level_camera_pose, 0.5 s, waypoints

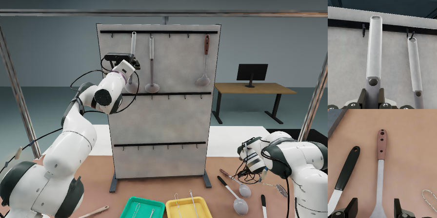R 559 931 1015, -19 86 47, 92 0 38, 51. L -166 129 986, 19 -29 94, 98 1 -19, 19. Camera 1057, 0 38 92, 100 0 0
R640733504481586547592500538051 L459532497519471594598501481019

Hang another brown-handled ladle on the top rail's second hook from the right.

R635755516481587545592500538051 L458532496518471594598501481000
